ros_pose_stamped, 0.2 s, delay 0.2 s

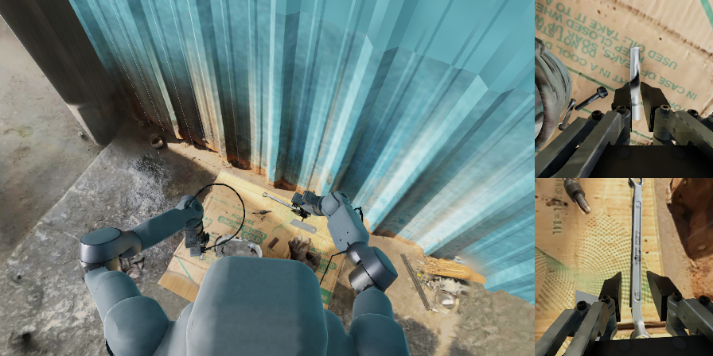R 601 -95 38, 30 44 -85, 93 -33 16, 28. L 391 271 31, -13 -2 -99, -15 99 0, 12. Camera -16 -6 1479, 46 2 -89, 7 -100 1
right_pose: {position: {x: 0.6008, y: -0.0950, z: 0.0383}, orientation: {x: -0.772, y: -0.572, z: -0.261, w: 0.092}}
right_gripper: {position: 0.0283}
left_pose: {position: {x: 0.3908, y: 0.2710, z: 0.0308}, orientation: {x: 0.074, y: -0.995, z: 0.006, w: 0.068}}
left_gripper: {position: 0.0118}

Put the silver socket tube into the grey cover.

right_pose: {position: {x: 0.5722, y: -0.0074, z: 0.0660}, orientation: {x: -0.624, y: -0.743, z: -0.241, w: 0.005}}
right_gripper: {position: 0.0289}
left_pose: {position: {x: 0.3895, y: 0.2710, z: 0.0852}, orientation: {x: 0.073, y: -0.995, z: 0.006, w: 0.068}}
left_gripper: {position: 0.0000}
